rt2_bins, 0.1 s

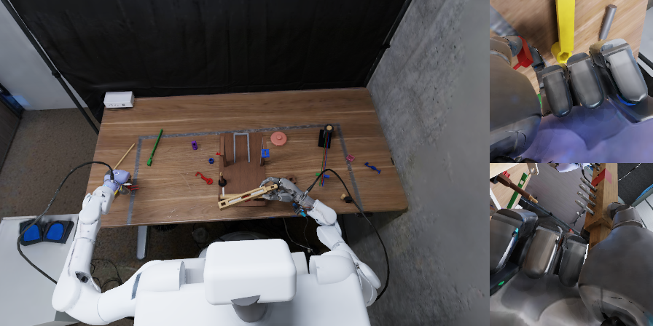R 370 -81 185, -28 96 2, -96 -28 1, 26, tips -60 -148 236, -58 -184 236, -27 -148 136, -6 -149 133, 15 -156 127. L 478 514 32, -4 11 -99, 97 25 -1, 7, tips -48 164 224, -49 179 226, -23 156 128, -4 159 124, 14 165 116. Camera -113 17 1304, 48 -2 -87, -4 -100 0

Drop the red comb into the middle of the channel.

0 128 128 128 128 128 128 255 128 128 128 128 128 128 128 128 128 128 128 128 128 128 128 129 128 130 128 128 128 255 128 128 128 128 128 128 128 128 128 128 128 128 128 128 128
